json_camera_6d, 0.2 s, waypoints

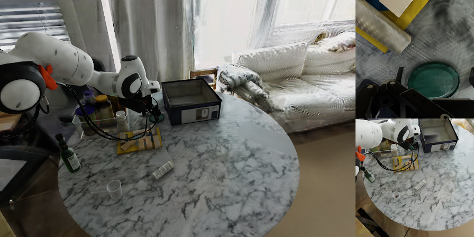R -141 -4 1017, 14 71 69, -80 -33 50, 89. Camera 602, -2 -82 -57
{"arm": {"position": [-0.141, -0.004, 1.017], "rotation": [-0.583, 0.622, -0.523, -0.800, -0.327, 0.503], "gripper": 0.089}}

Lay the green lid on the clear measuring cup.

{"arm": {"position": [-0.138, 0.002, 1.026], "rotation": [-0.591, 0.620, -0.516, -0.793, -0.331, 0.511], "gripper": 0.089}}
